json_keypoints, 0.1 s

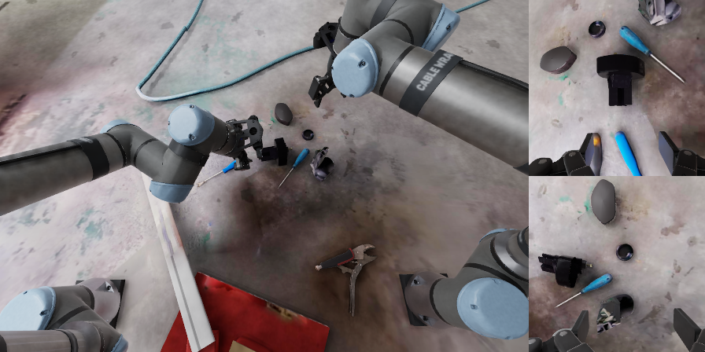R 542 -204 259, 0 0 -100, 38 -92 0, 88. L 434 45 164, 33 -28 -90, -94 -16 -30, 71. Camera 78 -1 785, 39 -1 -92, -2 -100 0
{"right": {"points": [542.4, -203.5, 379.0, 521.3, -154.1, 259.0, 562.4, -253.6, 259.1]}, "left": {"points": [394.2, 77.9, 272.1, 391.5, 37.1, 150.5, 476.7, 52.0, 177.4]}}

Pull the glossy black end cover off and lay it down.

{"right": {"points": [542.5, -203.4, 379.0, 521.3, -154.2, 259.0, 562.4, -253.5, 259.1]}, "left": {"points": [394.4, 79.2, 274.6, 392.2, 38.2, 153.2, 477.1, 53.2, 180.1]}}
